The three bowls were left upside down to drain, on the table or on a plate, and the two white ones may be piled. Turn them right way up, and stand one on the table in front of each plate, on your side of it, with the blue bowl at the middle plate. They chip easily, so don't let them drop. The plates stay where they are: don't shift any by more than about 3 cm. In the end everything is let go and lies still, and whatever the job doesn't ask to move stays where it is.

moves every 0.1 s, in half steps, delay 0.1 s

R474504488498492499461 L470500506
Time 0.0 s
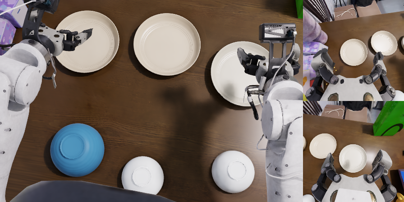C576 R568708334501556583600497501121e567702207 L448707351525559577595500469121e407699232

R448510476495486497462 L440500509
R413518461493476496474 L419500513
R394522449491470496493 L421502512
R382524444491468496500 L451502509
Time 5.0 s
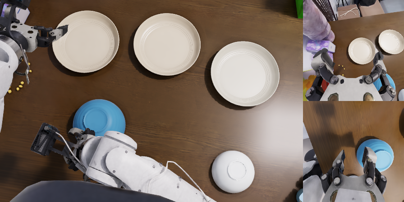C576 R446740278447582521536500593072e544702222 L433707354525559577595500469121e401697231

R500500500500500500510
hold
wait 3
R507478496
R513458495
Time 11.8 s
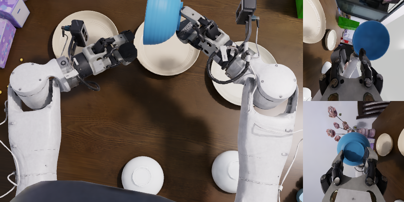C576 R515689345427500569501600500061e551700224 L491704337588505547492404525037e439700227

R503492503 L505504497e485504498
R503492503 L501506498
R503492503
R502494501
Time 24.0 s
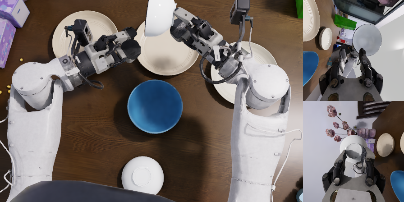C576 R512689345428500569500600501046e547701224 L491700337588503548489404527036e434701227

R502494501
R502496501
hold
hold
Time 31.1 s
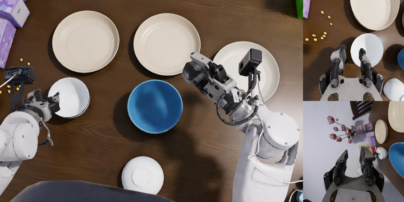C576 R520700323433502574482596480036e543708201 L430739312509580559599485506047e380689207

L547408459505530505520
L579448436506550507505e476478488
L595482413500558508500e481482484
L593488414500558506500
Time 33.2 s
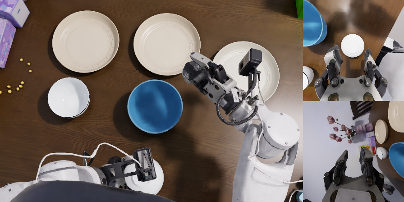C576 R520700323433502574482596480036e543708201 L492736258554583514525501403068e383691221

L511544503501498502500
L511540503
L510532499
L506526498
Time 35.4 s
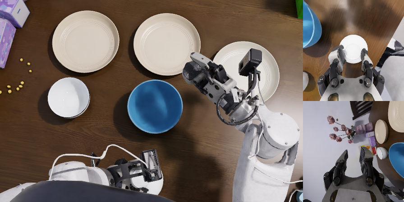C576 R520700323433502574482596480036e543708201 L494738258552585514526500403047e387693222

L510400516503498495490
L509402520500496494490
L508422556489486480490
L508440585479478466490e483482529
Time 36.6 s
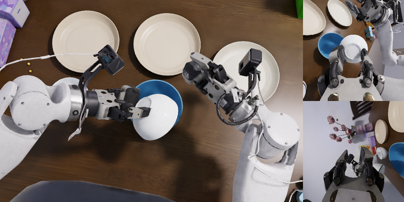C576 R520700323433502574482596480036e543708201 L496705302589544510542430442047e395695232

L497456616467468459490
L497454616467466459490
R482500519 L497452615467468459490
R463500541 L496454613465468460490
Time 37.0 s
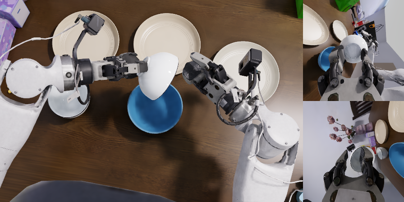C576 R520701325433503574481596480036e542707203 L496697324595522522528409471047e406697237

R451496550 L496454611467470461490
R451496552 L497456606469470460490
R471496530 L497462585475476469490
R486494510 L498470563482482478490
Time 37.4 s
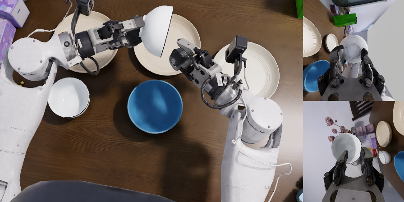C576 R511701333433502574481596480036e540706208 L495690344592505538507400497047e416696242

L496478534491490488490
L498486515498498494490e518498506
L500490506e513500503
L500488506
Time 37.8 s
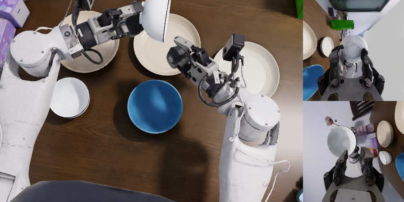C576 R511701333433502574481596480036e539706209 L495689348591503541502400502047e420696244

L499490504
L499490504
L499492502
L499494502
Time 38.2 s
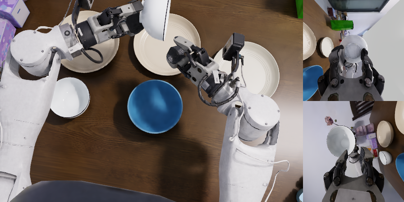C576 R511701333433502574481596480036e539706209 L495688348591502541502400501047e421696244

hold
hold
hold
hold
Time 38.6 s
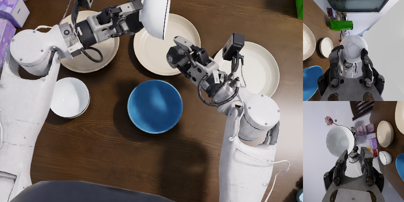C576 R511701333433502574481596480036e539706210 L495687348591502541501400501047e421696244

R489502513
R478502526
R469502533
R468504535500502500500
R469504533
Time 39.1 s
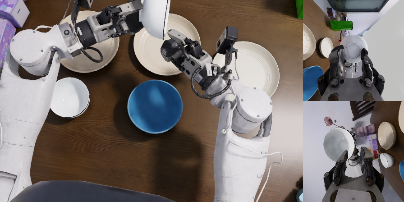C576 R506701340434502575482596481036e538704214 L495687348591502541501400501047e421696244

R469504531
R482502519499500502463
R493502506499500502463
R500504500500500500477
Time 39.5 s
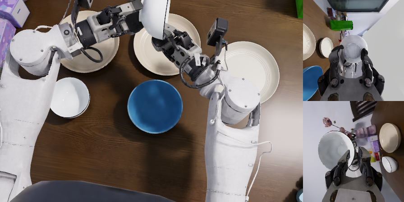C576 R502701343434502575481596481006e536703218 L495687348591501541501400500047e421696244

R502502499500500500495
R502502499500500500495
R502502499500500500495
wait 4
L500502500500498500522
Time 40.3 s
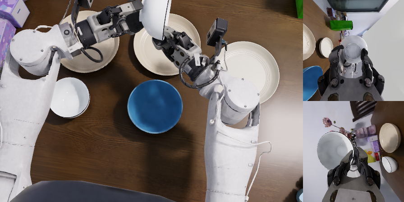C576 R502701343434502575481596481006e536703218 L495687348591501541501400501047e421696244

L500500500500498500522
L500500500500500500519
hold
hold
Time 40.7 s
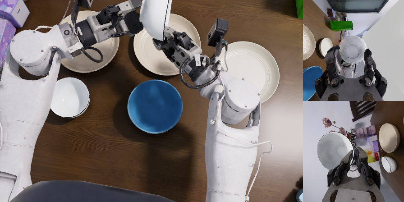C576 R503702343434502575481596481005e536703218 L495687348591501542501400501067e421696244

hold
hold
L479500497
L460500496
R517506485499498488495 L431502497
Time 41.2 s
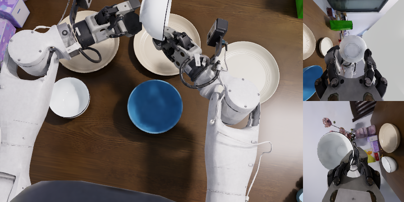C576 R503702343434502575481596481005e537704217 L491687348591501541501400500067e419696243

R534514471498496478495 L418502494
R561526449498496461495 L423502497
R576536433497494447495 L439502497
R588538424497494441495 L470502497
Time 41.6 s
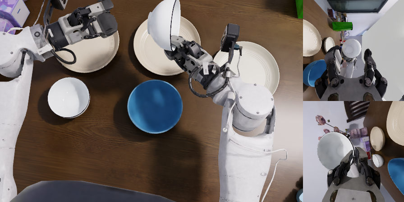C576 R514706334435520573507597479005e547705211 L477687347591501541501400500067e413696242

R589538421497492439495 L490504501
R591540421497492439495
R591540421497492439495
R590542419495494439495
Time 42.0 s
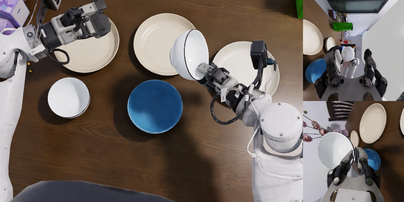C576 R533714319446548569548585478005e565704199 L476687347591501542501400501067e412696241

R590542419495494439495
R590540419495492439495
R592540418495492439495
R594540418495494439495
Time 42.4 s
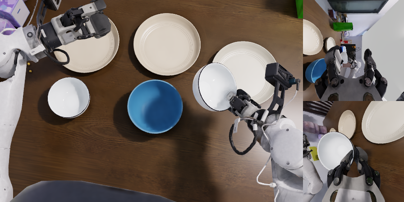C576 R552722303469569565581556479005e581696186 L476687347591501542501400501067e412696241

R594540418495494439495
R582548427497494447495e536452433
R572556436496494453495e521460439
R541576458495496474495
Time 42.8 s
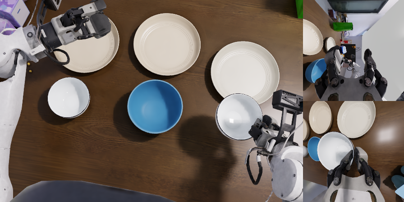C576 R569731289495578563596520482005e590688174 L476687347591501542501400501067e412696241

R518588481497498488495
R506578490
R500558494
R502536499
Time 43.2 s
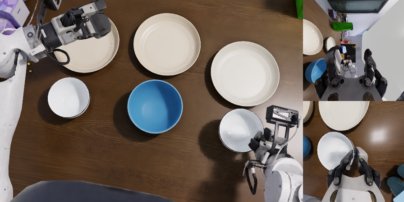C576 R571745286499578562597515483005e589688170 L476687347591501542501400501067e412696241

R502528499
R502514501
R502504501
R502500501502500499531
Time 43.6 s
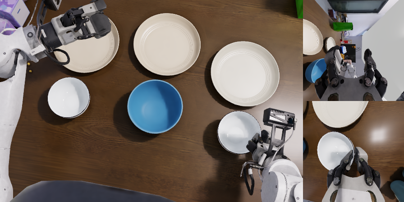C576 R571748286499579562597515483005e587689170 L476687347591501542501400501067e412696241

R503500503502500499531
R502502499500502500524
R502502499500502500506
hold
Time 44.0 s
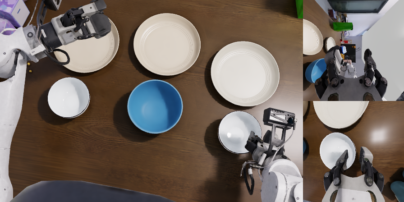C576 R571748286499578562597516483035e588689170 L476687347591501542501400501067e412696241

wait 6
R499478498
R501456496
R501426496
R500410494
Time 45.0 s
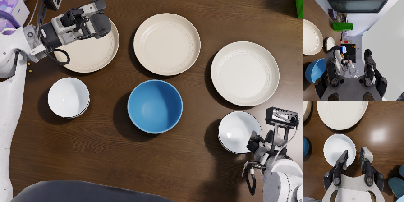C576 R572741285499579562597516482035e589687170 L476687347591501542501400501067e412696241

R499416498
R499432498
R499466498
R498488501
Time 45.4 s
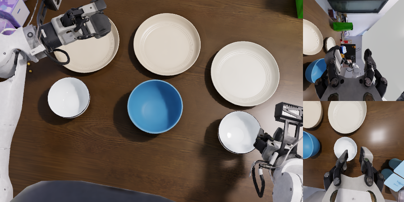C576 R572728285499578563597515482035e593684170 L476687347591501542501400501067e412696241

hold
hold
hold
hold
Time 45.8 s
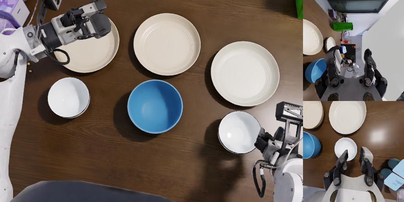C576 R572728285499578563597515482035e593683170 L476687347591501542501400501067e412696241

hold
hold
hold
hold
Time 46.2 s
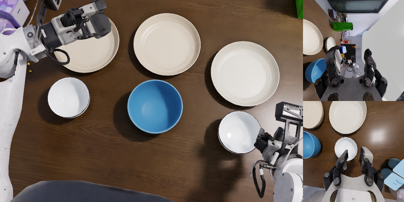C576 R572728285499578562597516482035e593683170 L476687347591501542501400501067e412696241

hold
hold
hold
hold
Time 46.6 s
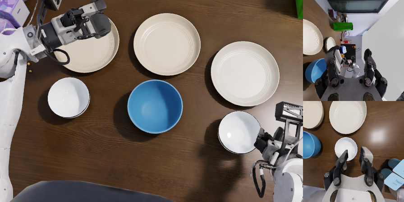C576 R572728285499578562597516482035e593683170 L476687347591501542501400501067e412696241

done
